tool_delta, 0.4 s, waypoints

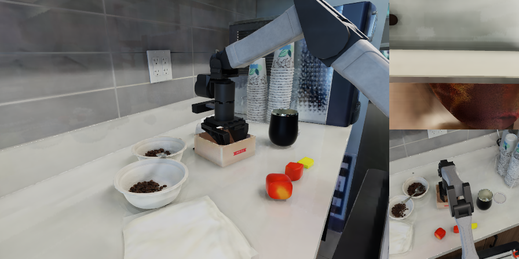R 106 259 586, -1 100 5, 80 -3 60, 49. Camera 280, -1 31 95, 100 4 0

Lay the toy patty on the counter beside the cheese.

R523497396505528493490
